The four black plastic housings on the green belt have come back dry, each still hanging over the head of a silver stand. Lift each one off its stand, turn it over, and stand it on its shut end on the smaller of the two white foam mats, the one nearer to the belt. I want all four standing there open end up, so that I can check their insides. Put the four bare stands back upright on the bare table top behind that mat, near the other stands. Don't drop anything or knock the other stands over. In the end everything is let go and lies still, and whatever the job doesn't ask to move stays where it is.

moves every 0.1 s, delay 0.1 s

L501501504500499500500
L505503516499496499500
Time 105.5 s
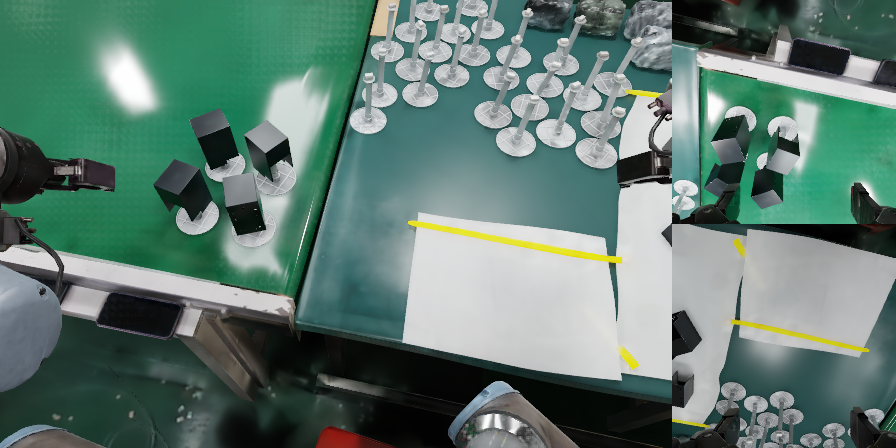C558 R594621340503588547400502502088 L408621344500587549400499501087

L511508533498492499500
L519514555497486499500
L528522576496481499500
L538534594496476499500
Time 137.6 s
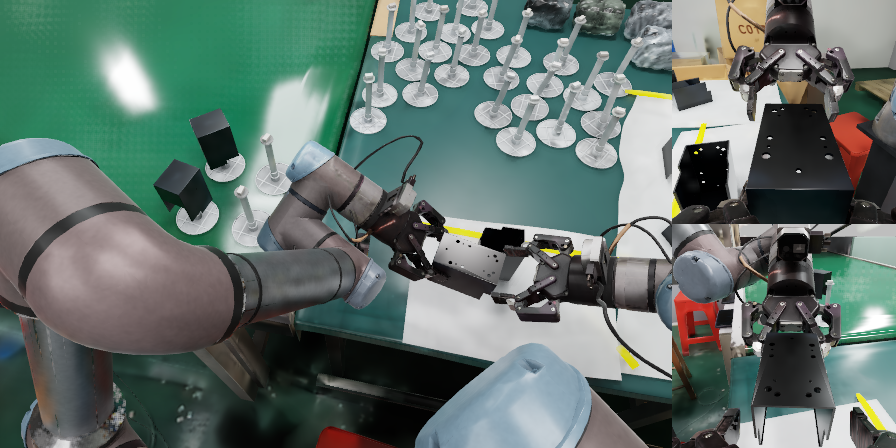C558 R557682337421550535540500592087 L542686344579551465459500409063

R483512506501500501500
R483512506
R486510505501500501460
R488508504500500501460
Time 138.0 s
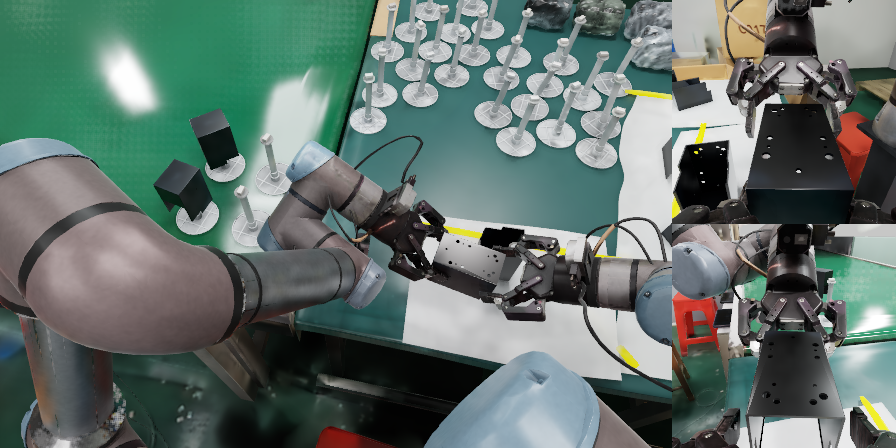C558 R553685339421550535540500592087 L542686344579551465459500409063

R492506503500500500460
R495503502
R497502501500500500460
R498501501500500500460
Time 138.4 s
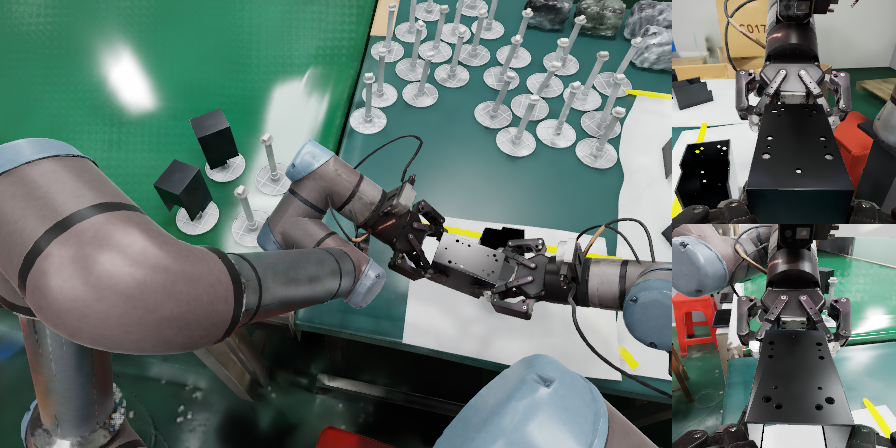C558 R551686340420549535540500592063 L542686344579551465460500408063

R501501499499500498460 L498497500501500502524
R504501498498500495460 L496496500502500505524
R510501495495500488490 L491493502504500512524
R517502493493500482490 L487490504507500518524
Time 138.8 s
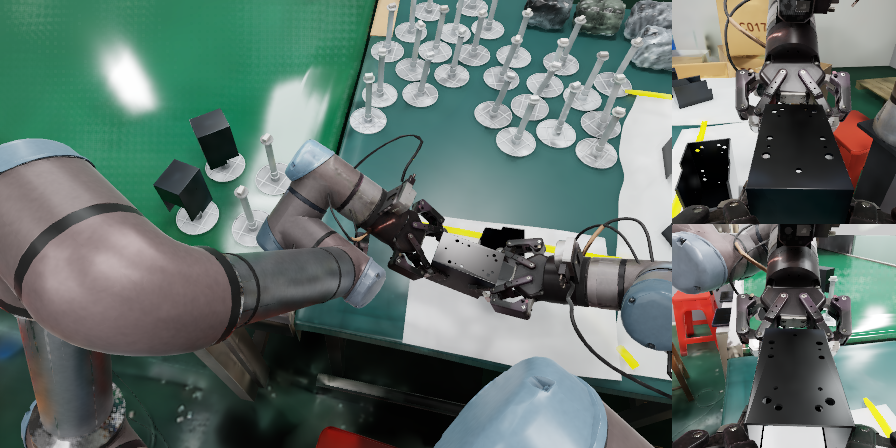C558 R551686340421551535540500592063 L542686344578552466460500408064

R516501495494500483490 L488491505507500516522
R517501494493500481490 L487490504508500519507
R517500494492501479490 L486490504508500520500
R515500495493501481490 L487491504508500519500
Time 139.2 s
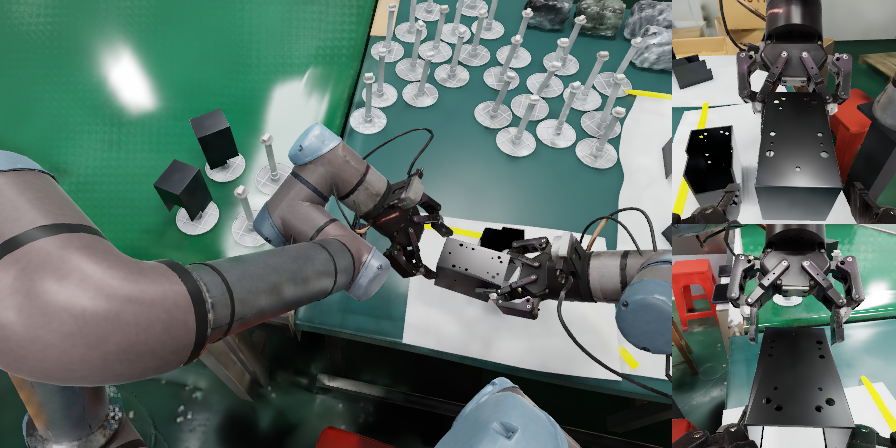C558 R555687338429563531540500592063 L539684345570564469460500408087

R516499495492501480490 L487491504508500520500
R515497495492500480490 L487491504508501519500
R515496495492500480490 L487491504508501519500
R512496496494500484490 L490492503506501515500
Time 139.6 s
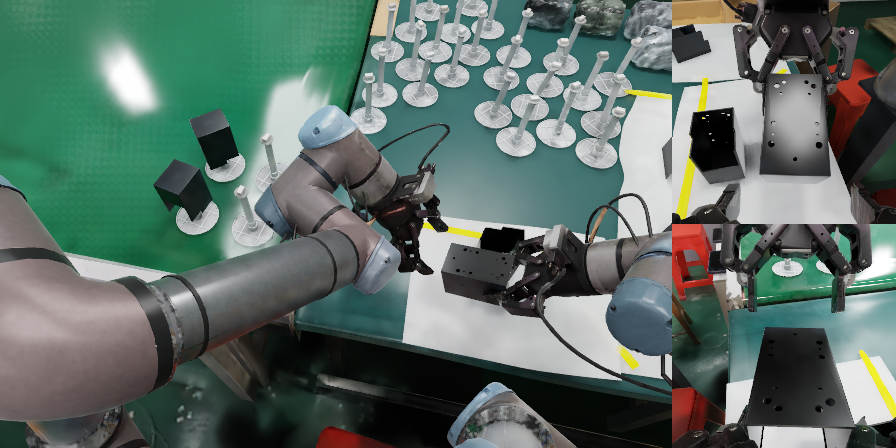C558 R558687336440576526540500592063 L536682347559577474460500408087

R513494496493500481490 L488491504508501518500
R515491495492500478490 L486490505509500522500
R517489494491500474490 L483488506510500525500
R519487493490500472490 L481486507511500528500
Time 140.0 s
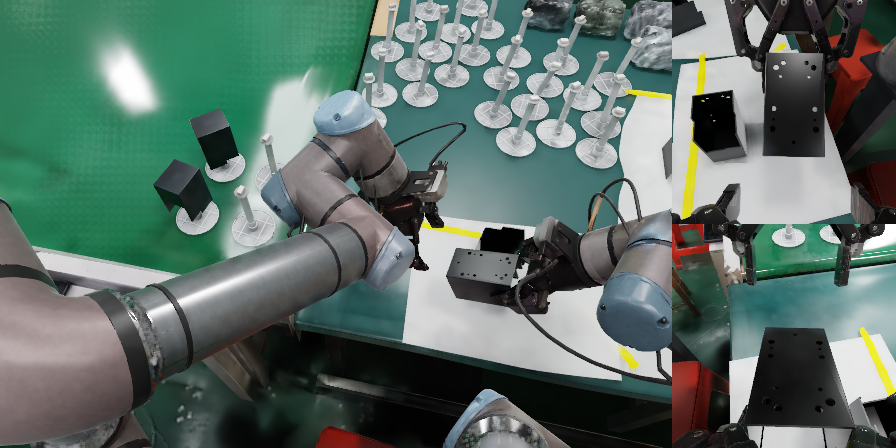C558 R561686335453586520540501592063 L533680348546586480460500408087

R518487494491501475490 L483487506510500524500
R516488495493501480490 L485488505509500520500
R512491497495501486490 L489491504506500514500
R508494499497500492490 L493493502504500508500
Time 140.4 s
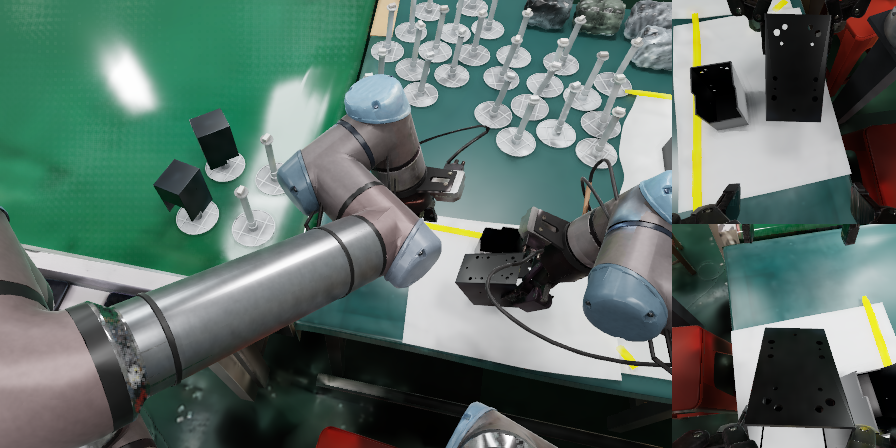C558 R565683333471595512540500592063 L529678350527595488460500408087

R504496500498500495490 L496496501502500505500
R502498500 L498497500
L500498500
hold
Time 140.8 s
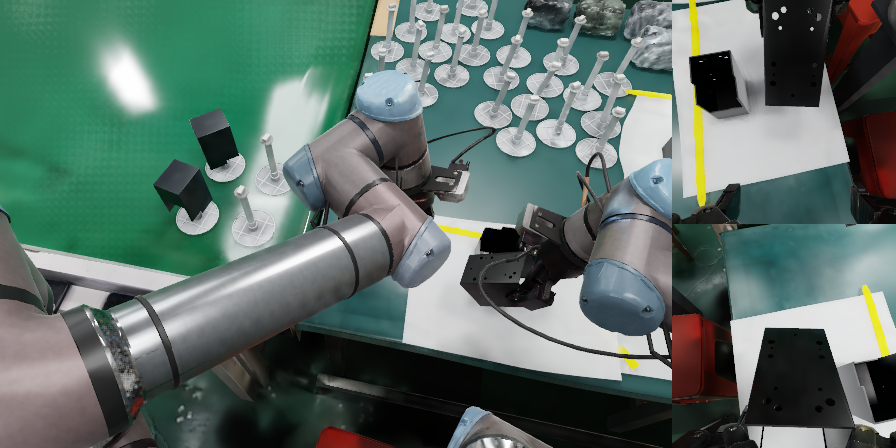C558 R567682333476597510540500592063 L527677350522597490460500408087

hold
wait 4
L497500505500499500500
L491501521500495503500
L479501544500490508500
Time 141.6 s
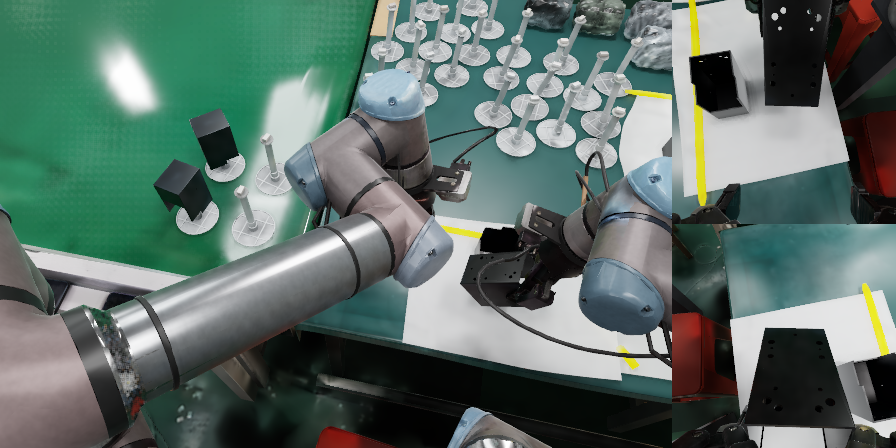C558 R567682333477597510540500592063 L528676350522597490460500408087

L463503571500483514500
L443504596500477519500
L421505616500472524500
L432504595500477520500
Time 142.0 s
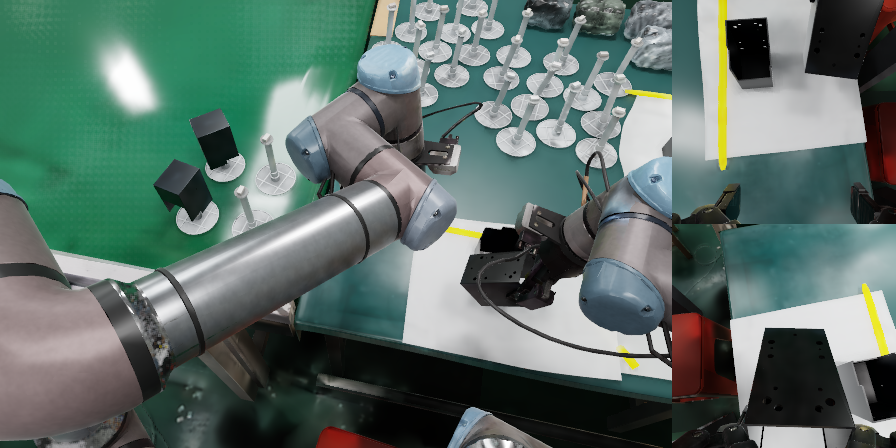C558 R567682333477597510540500592063 L521676365513599493472497404087

L414504602500474523500
L394504606499472525500
L411504584499477520500
L390504589498474523500
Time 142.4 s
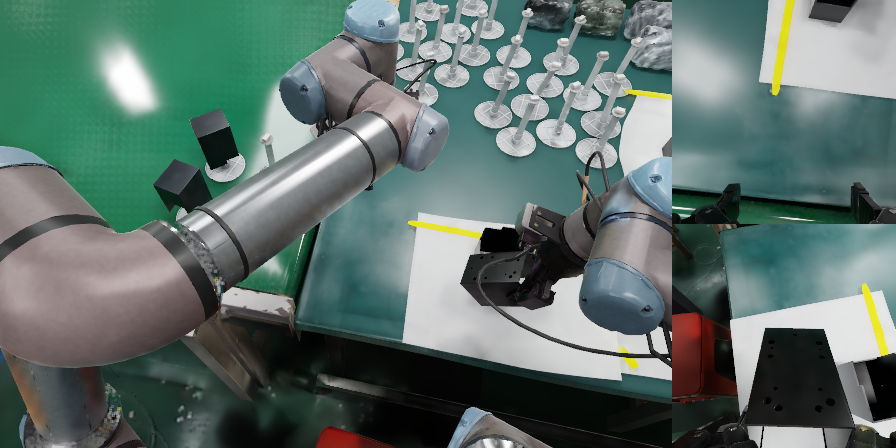C558 R567682333477597510540500592063 L502676391496600495494495400087

L416504564498481517500
L394503569497478520500
L375503569497476523500
L395503555497481519500
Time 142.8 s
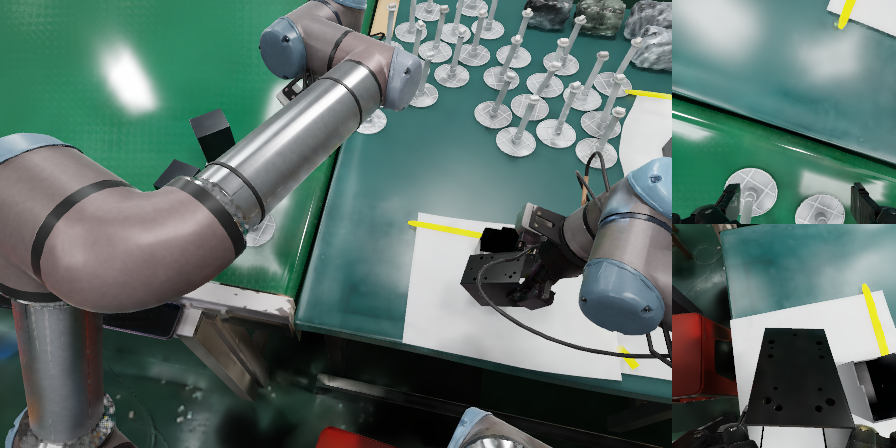C558 R567682333477597510540500592063 L483677408482598493511495401087

L381503553497480521500
L377502545496480520500
L402502533497484516500
L402502528496485515500
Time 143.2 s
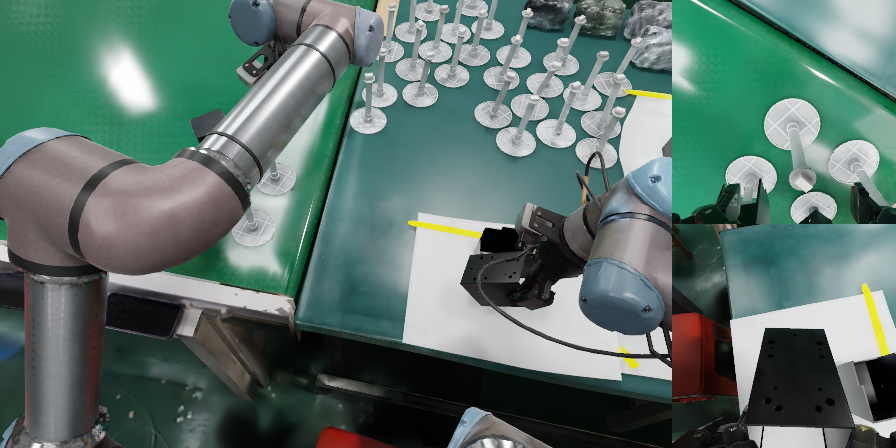C558 R567682333477597510540500592063 L453677425466593486531497405087

L413502521496487514500
L429503516497490511500
L449503511498493508500
L469503506498496505500
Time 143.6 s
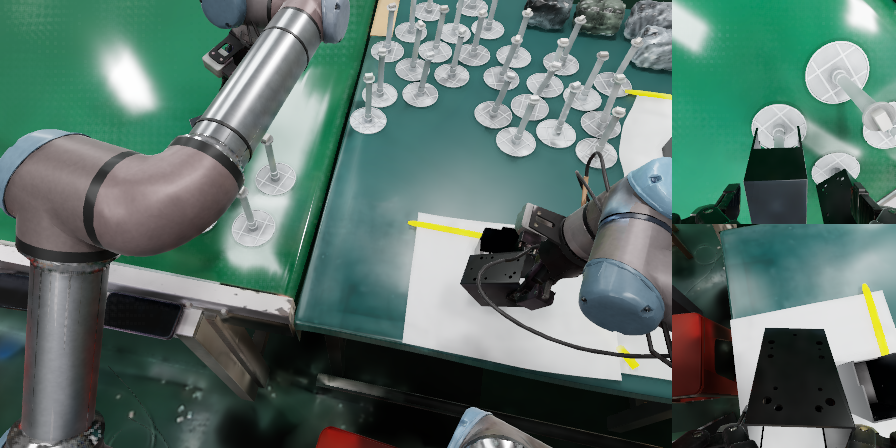C558 R567682333477597510540500592063 L432676432457588480542499409087

L483503503499498503500
L491503501
L495503500
L497503500
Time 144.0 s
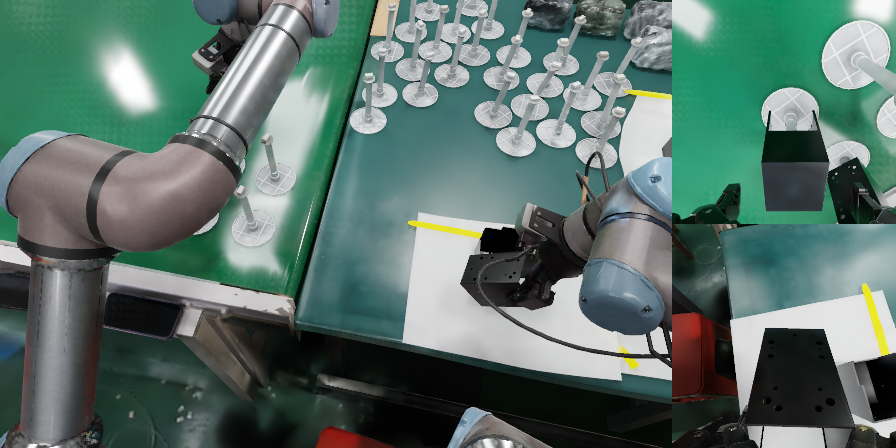C558 R567682333477597510540500592063 L427676433455587478544500410087

L498503500
L499502500
hold
hold
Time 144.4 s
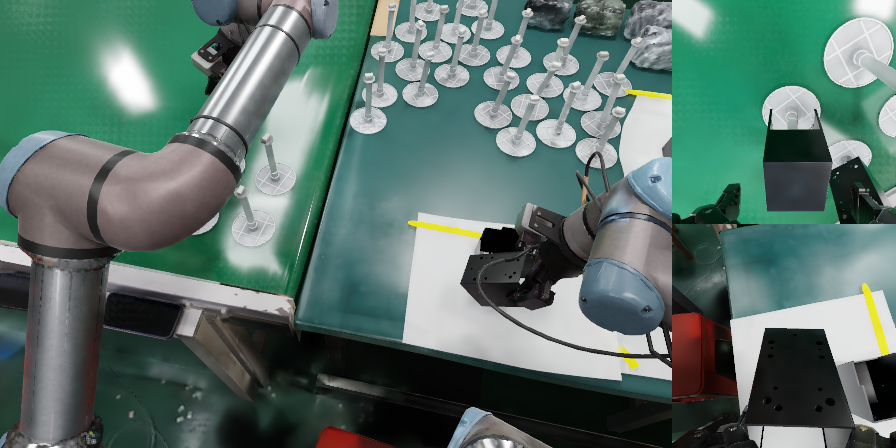C558 R567682333477597510540500592063 L426677433455586478544500410087

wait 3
R501503500500500498490 L499502499
R501506501499499495490 L498504498
R502512501497497488490 L496509497
R502517501495496482490 L494512495
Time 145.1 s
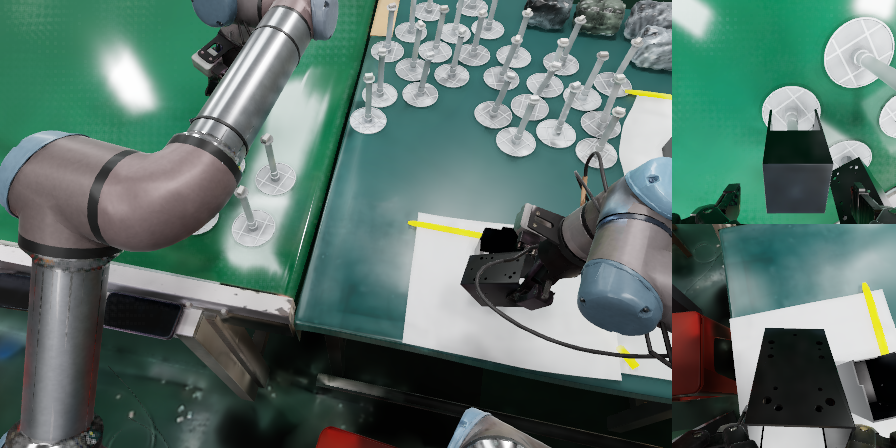C558 R567682333479597509540500592063 L426678433455586478544500410087

R503521500494494476490 L493514494
R503523501493493473490 L492516494
R504524501492493470490 L491517494500499499500
R504524501492492469490 L490517493
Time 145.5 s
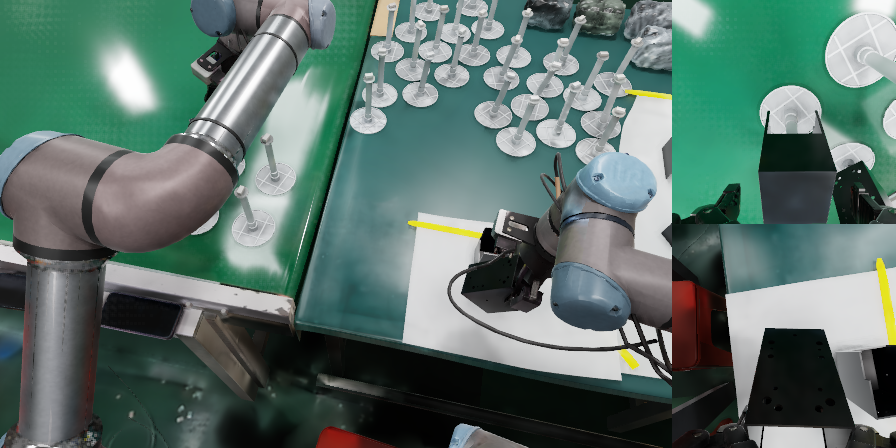C558 R567687333495600503536499593063 L424682432455586478544500410087

R504523502492492468490 L490517493
R504522502492492468490 L491517493
R504522503492492468490 L491517493
R504522503492492468490 L491517493
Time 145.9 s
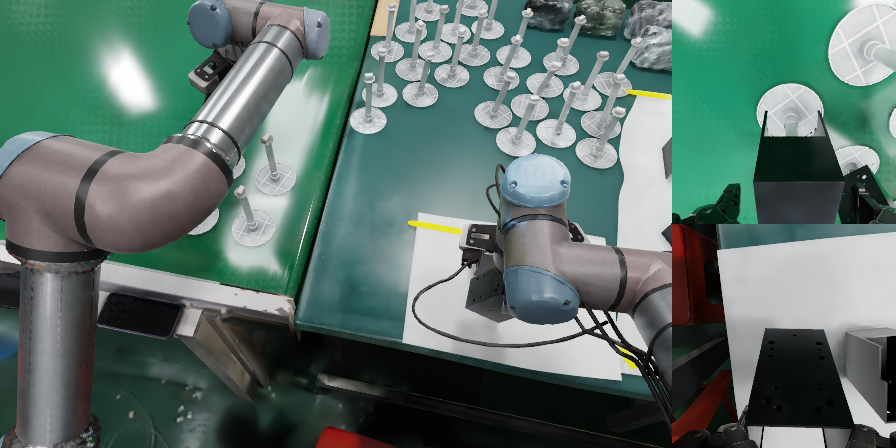C558 R568693332521598495529499596063 L422686430455586477545499411087

R504522503493493471490 L493514494501500500460
R503522503493493474490 L494510495501500500460
R502521502495495480490 L496506497501500500460
R501520502497496486490 L497502498
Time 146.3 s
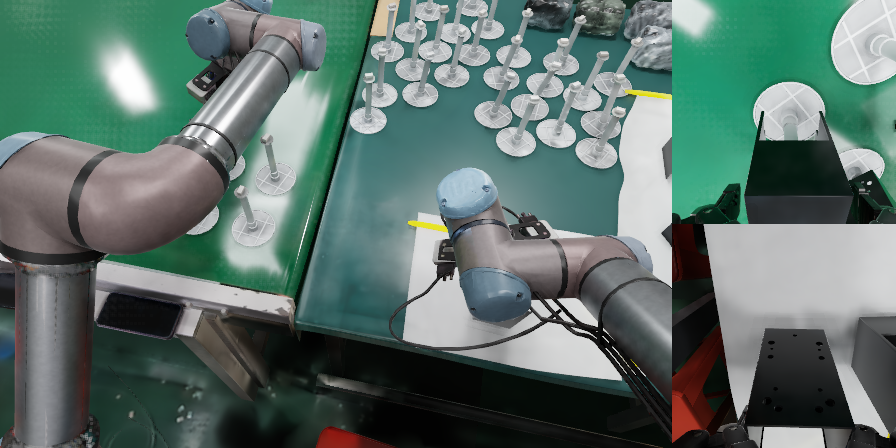C558 R569699333544589490523500597063 L420690429455587477545500411081

R501518502498498492490 L498500499500500500460
R500516501499499496490 L499499500500500500460
R500512500 L499496500500500500460
R500509500 L499493500500500500460
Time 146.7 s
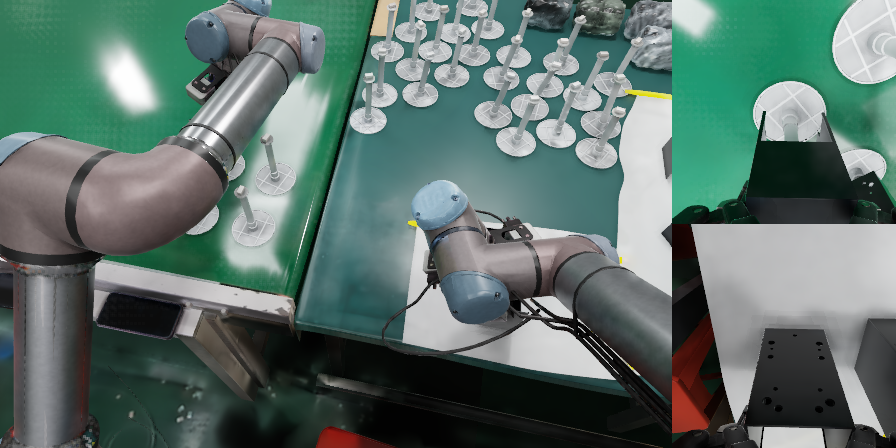C558 R570703333552585489521500598063 L420691429455587477545500411063

R500502500500500501524 L500487500
R500497500501500504524 L500482500
R500491500502500509524 L500478500
R499485500503500514524 L500475500
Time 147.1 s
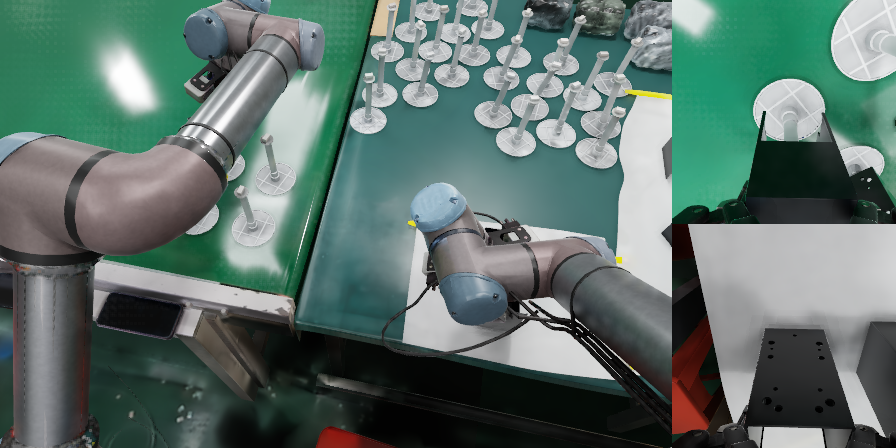C558 R570704333552585489521500598063 L420689429455587477545500411063

R499481500503500518524 L500474500
R498478500504500521508 L500473500
R498477500504500523500 L500473501
R497477500504499524500 L500473501
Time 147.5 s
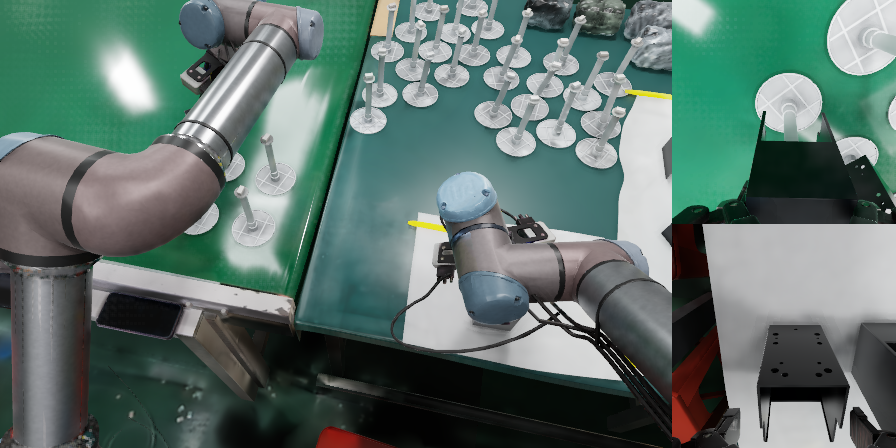C558 R569700333540591492521500598087 L419683429455587477545500411063

R493480503504499524500 L500473501
R488484505504499524500 L500473500
R484487507504500525500 L500473500
R481489510505500525500 L500472500
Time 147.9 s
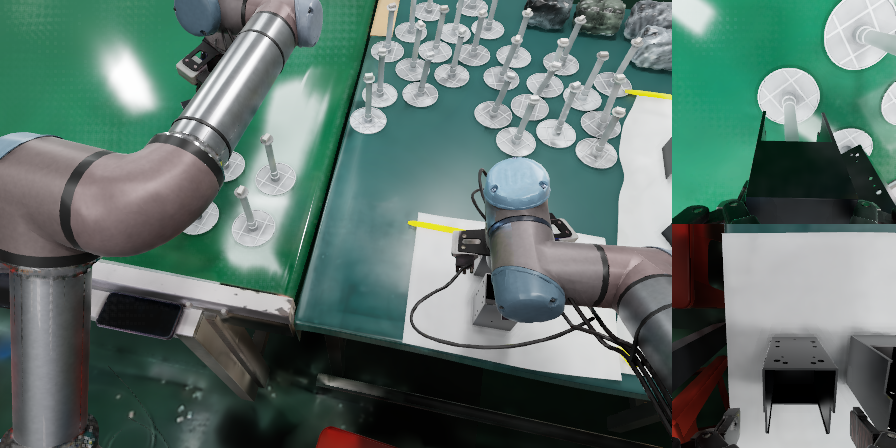C558 R568695334521598495520500598087 L419678429455587477545500411063

R479490511505500525500 L500472500
R478490512505500525500 L500472500
R477490512505500524500 L500473500
R477490512505500524500 L500473500
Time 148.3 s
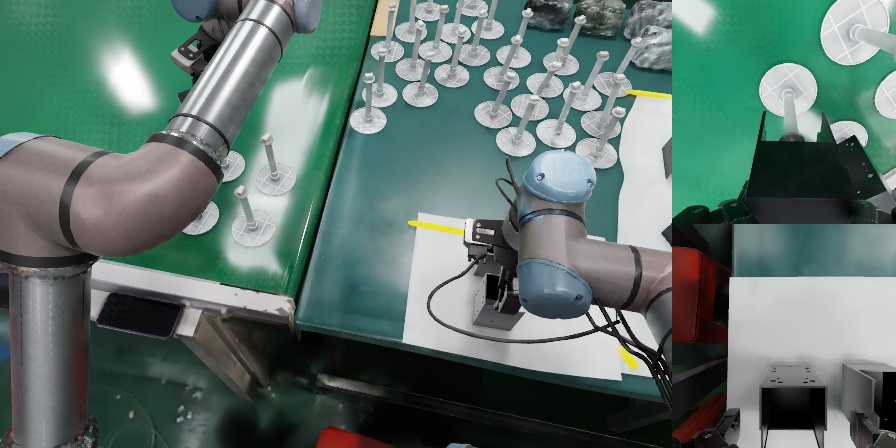C558 R563693336500600500520500598087 L419671429455587477545500411063

R477490512505500524500 L500473500
R477490512505500525500 L500473500
R477490512505500525500 L500474500
R477490512504500525500 L500475500
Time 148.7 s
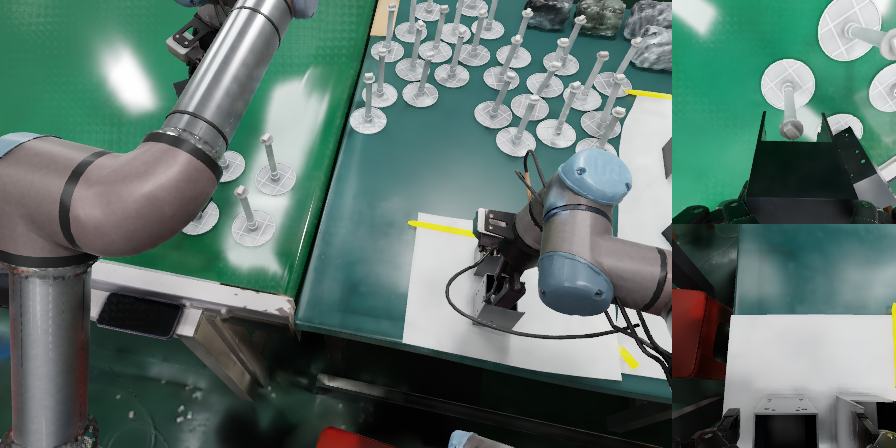C558 R558691339480598504520500598087 L419665429456587477545500411063

R477491512504500525500 L503478499500500499490
R477491512504500525500 L506480497500501497490
R478491512504500525500 L511483494501503491490
R478491512504500524500 L515485492502505486490
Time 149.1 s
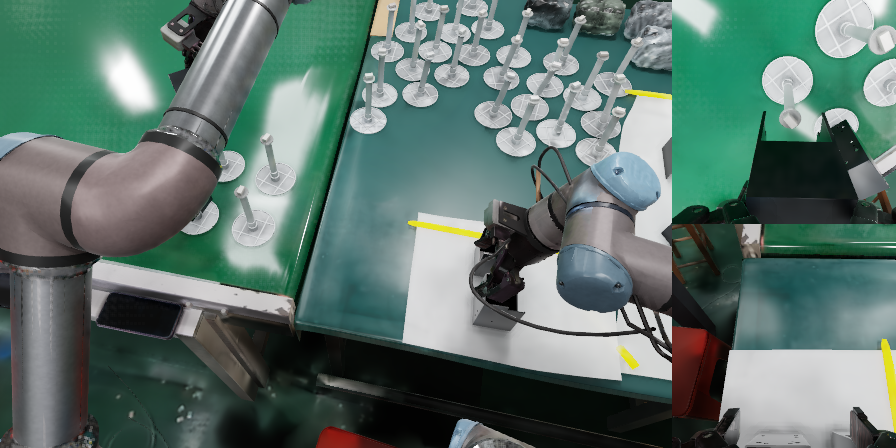C558 R552689342461592508520500598087 L420660428456587478545499411063

R483493509504500519500 L512487493503504487490
R484493508503500518500 L513487492504506483490
R484494508503500517500 L513489492504506481490
R486495507503500515500 L512490493503506482490
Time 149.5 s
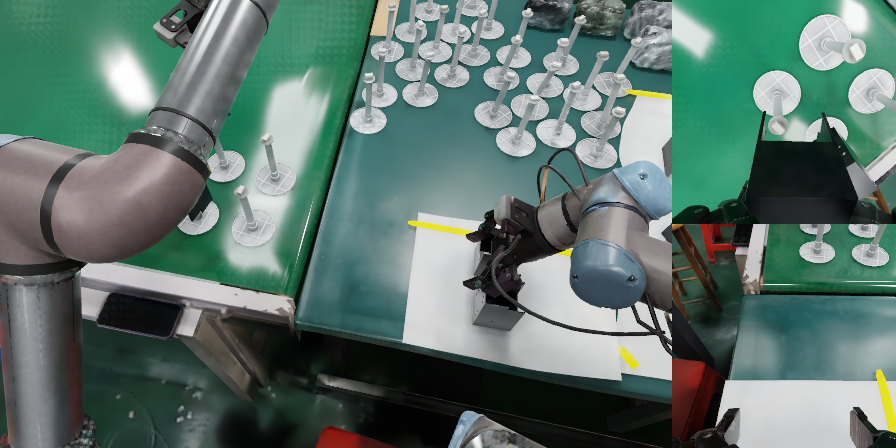C558 R548687345445583511520500598087 L423657426466592480541496409063

R487494507503500515500 L512490493503506481490
R487494506503500515500 L512490493503506481490
R488493506503500515500 L512490493504506481490
R490494505502500512500 L510492494503505485490
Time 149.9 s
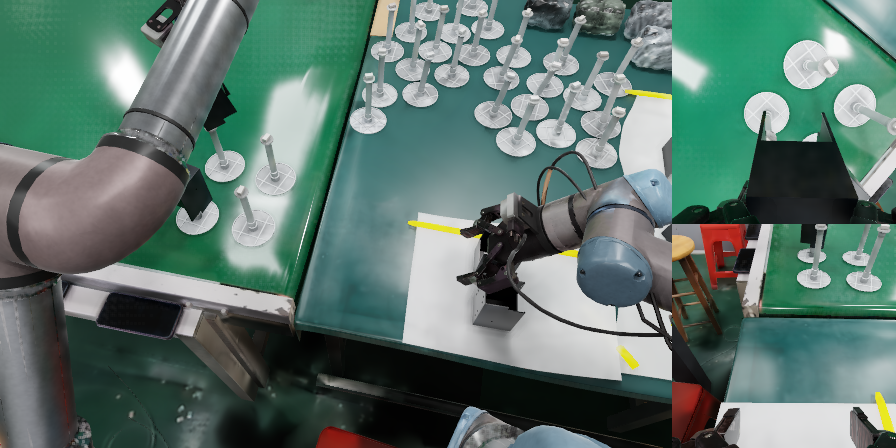C558 R544685346435575514520500598087 L425655425480596483536491407063

R489492505502500515500 L512490493504506482490
R488490506503500517500 L514489492504508479490
R486488507503500520500 L516487491505509475490
R485485509504500521500 L517485490505509473490
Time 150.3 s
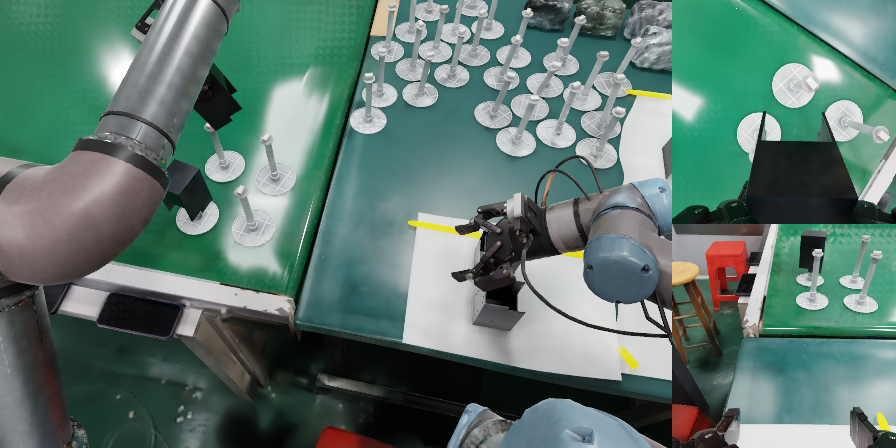C558 R541683348427566515520500598087 L428653423494599486529488405063

R486486509503501519500 L516486491505508476490
R488487508503501515500 L514487492504507480490
R492491506502501510500 L510490494503504486490
R495494504501500506500 L507493496502503492490
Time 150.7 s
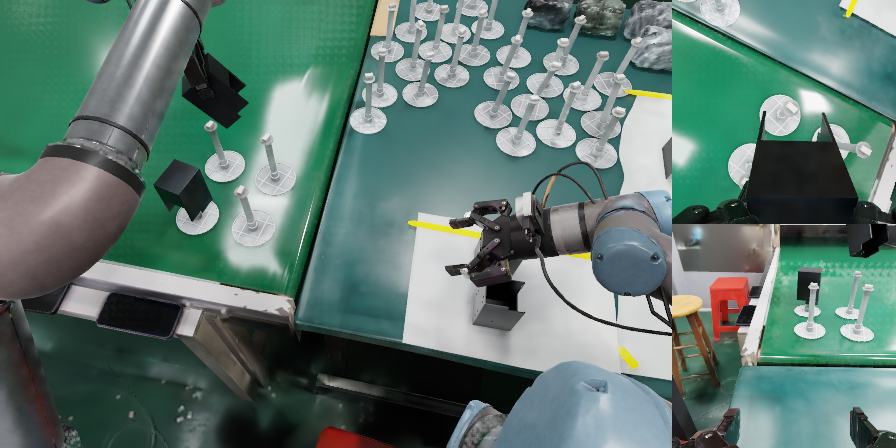C558 R538681349418555517520500598087 L431650421511599488521486403063

R498497502501500503500 L504496498501501495490
R499498502 L502497499
L501498500
L501498500
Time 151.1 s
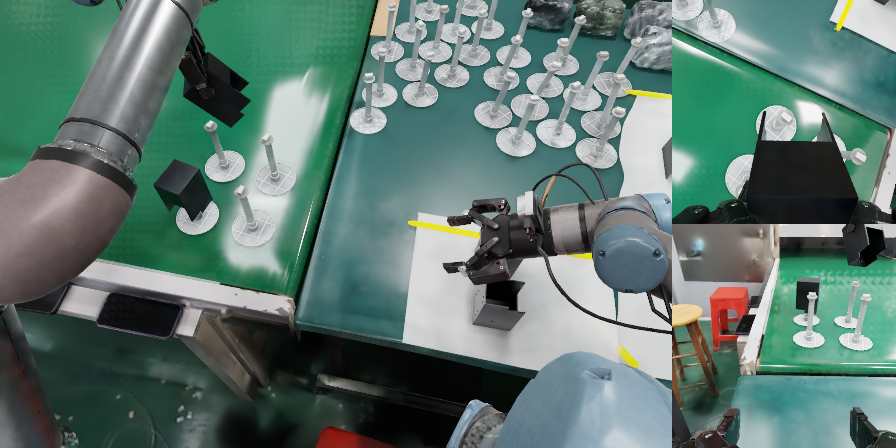C558 R537679350415550518520500598087 L433649420518598489518486403063

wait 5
L502501501
L508505502501500499490
L517511505502501498490
L530518507503501495490
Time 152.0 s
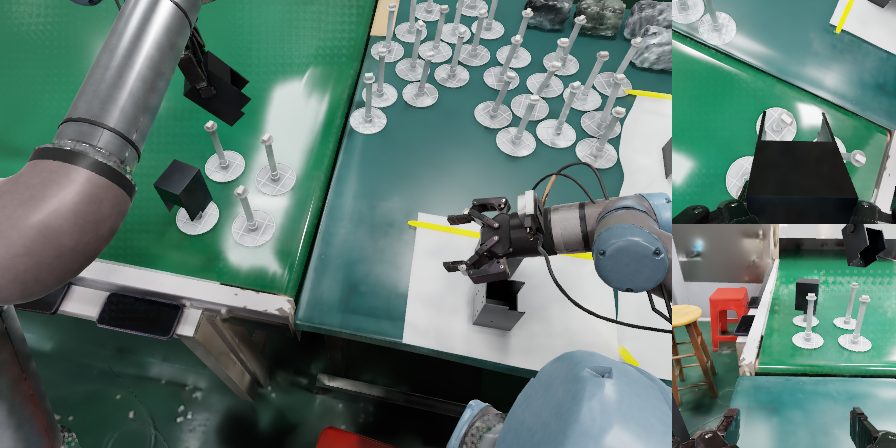C558 R537679350415550518520500598087 L433649420519598490518486403063

L542526509504501493490
L554532510505501490490
L566538509506501488490
L576543506507502485490
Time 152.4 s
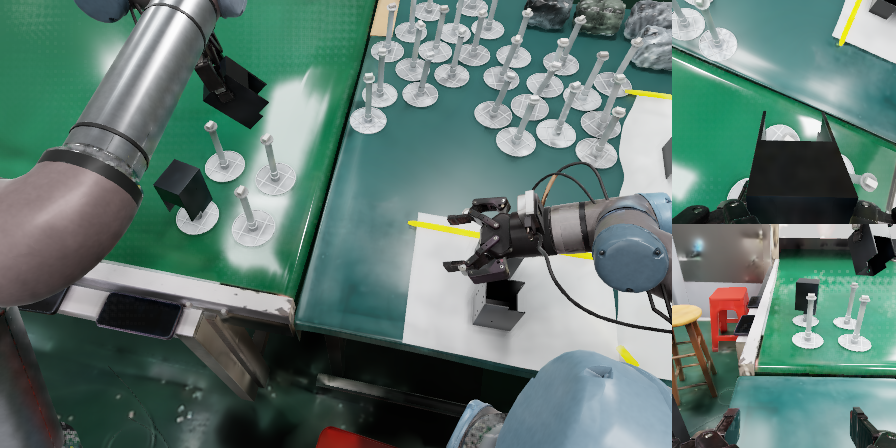C558 R537679350415550518520500598087 L442654422524597493516488402063

L584546501507502483490
L590548495507503481490
L595548486507504480490
L597548477507505479490
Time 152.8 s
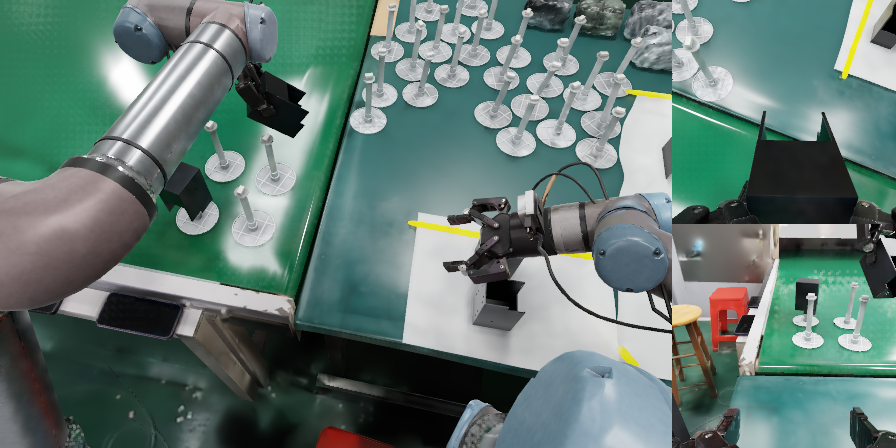C558 R537679350415550518520500598087 L462664422537593497513492401063

L598546466507506478490
L596543455506507477490
L592539444505508476490
L587535433504509476490
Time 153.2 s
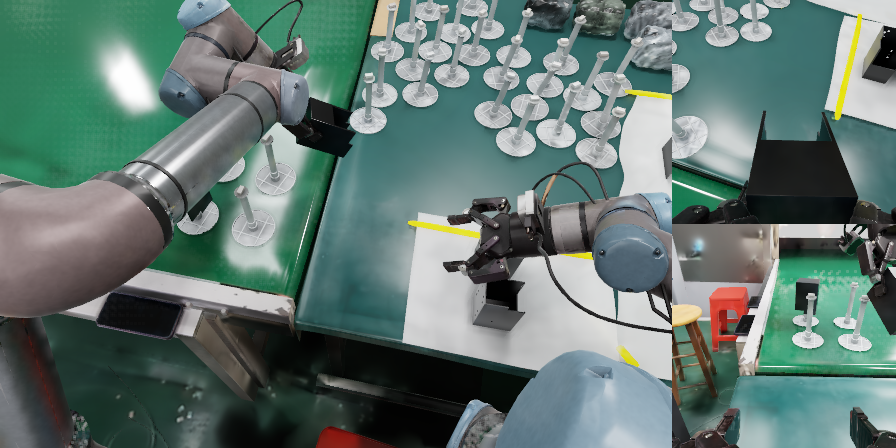C558 R537679350415550518520500598087 L485675415554584500508495400063

L580530424503510476490
L571525417503511477490
L562520412502511478490
L553515408501512479490
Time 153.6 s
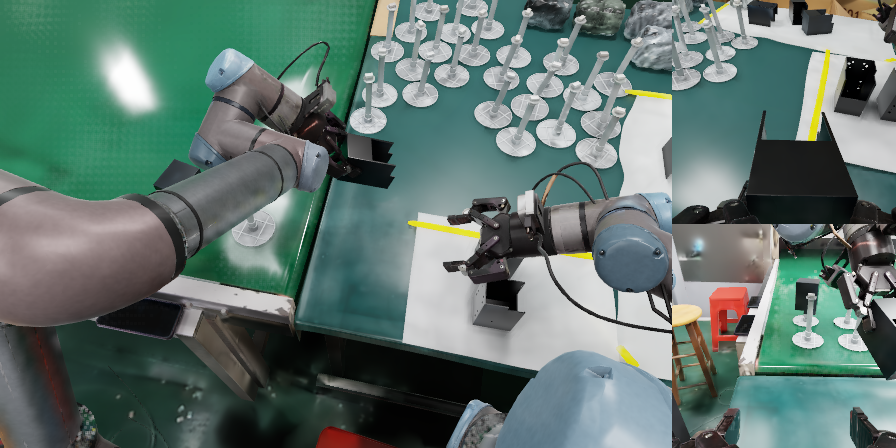C558 R537679350415550518520500598087 L504683398569572498499497400063

L544510408501512480490
L535507410500511482490
L527504414500511484490
L520502422499510486490
